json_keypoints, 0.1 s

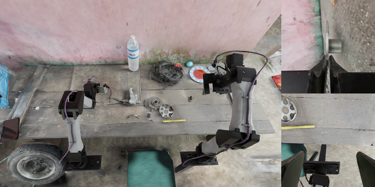R 275 -381 301, 44 1 -90, 2 -100 -1, 87. L 560 370 39, 96 6 -28, -28 -1 -96, 4. Camera -160 27 977, 54 -3 -84, -4 -100 1
{"right": {"points": [222.1, -382.7, 408.5, 274.5, -327.8, 301.3, 276.2, -434.8, 300.7]}, "left": {"points": [445.0, 363.6, 72.9, 556.8, 370.3, 28.1, 563.3, 370.5, 50.7]}}

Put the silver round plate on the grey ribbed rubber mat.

{"right": {"points": [222.0, -382.6, 408.6, 274.5, -327.8, 301.4, 276.1, -434.7, 300.8]}, "left": {"points": [445.4, 364.0, 72.9, 551.6, 370.7, 9.3, 569.1, 371.9, 69.1]}}
